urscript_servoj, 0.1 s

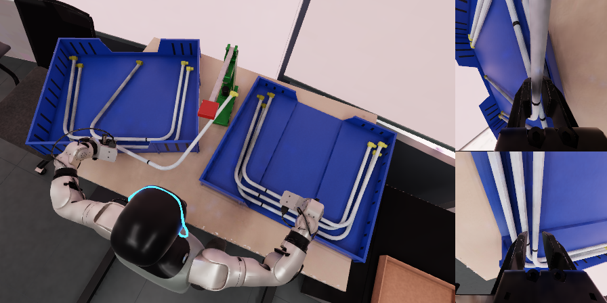R joints -37 -65 13 27 -29 -4 78, 307 -345 65, 24 -7 -97, 97 -5 24, 25. L joints 8 69 20 36 18 -45 -43, 230 397 53, 63 -13 -76, -78 -8 -63, 12. Camera 20 -142 964, 38 14 -92, 43 -90 4
servoj([-0.6524, -1.1359, 0.2303, 0.4740, -0.5032, -0.0758, 1.3616]) # right
rq_move(179) # right
servoj([0.1309, 1.1983, 0.3508, 0.6368, 0.3166, -0.7824, -0.7558]) # left
rq_move(216) # left

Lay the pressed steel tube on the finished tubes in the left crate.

rq_move(176) # right
servoj([0.3921, 1.2190, 0.5750, 0.3684, 0.2472, -0.6633, -0.7838]) # left
rq_move(255) # left
